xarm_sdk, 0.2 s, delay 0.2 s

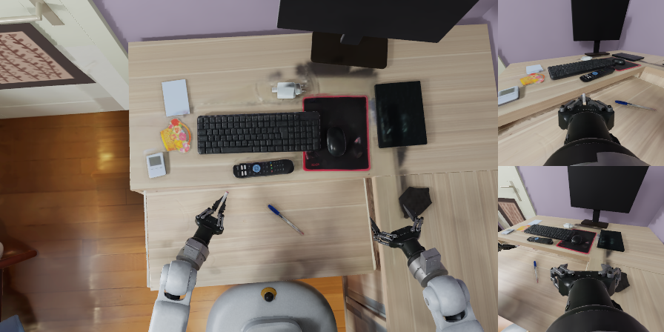R 411 -340 182, 77 21 -61, 26 -96 0, 102. L 492 133 78, 76 -45 -47, -51 -86 0, 10. Camera 368 62 1509, 15 -1 -99, -8 -100 0
right.set_servo_cartesian([410.8, -339.9, 181.6, -179.7, -52.7, 15.0])
right.set_gripper_position(850)
left.set_servo_cartesian([491.9, 132.7, 78.4, 179.5, -62.1, -30.0])
left.set_gripper_position(80)

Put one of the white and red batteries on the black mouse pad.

left.set_servo_cartesian([496.7, 96.5, 105.5, 179.8, -61.8, -31.9])
left.set_gripper_position(0)
